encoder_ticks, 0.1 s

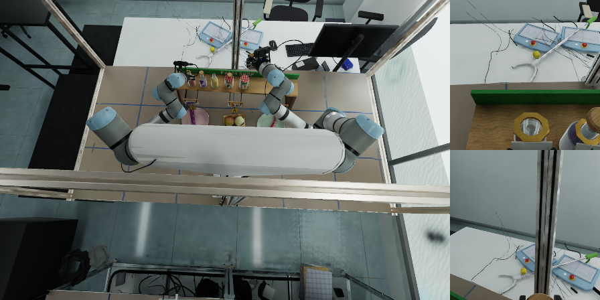R joints 51 -46 111 -69 83 40, 664 -96 544, 83 36 -43, 39 -92 0, 32. L joints -56 -113 -120 -96 -94 -54, 624 321 388, 67 -2 -75, -3 -100 0, 39. Camera -233 23 1540, 29 2 -96, 4 -100 -1
2623,1530,3316,1259,2997,2503,32,1414,757,684,957,973,1429,39

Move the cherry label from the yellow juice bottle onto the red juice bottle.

2623,1530,3316,1259,2997,2503,18,1414,745,712,946,975,1426,26
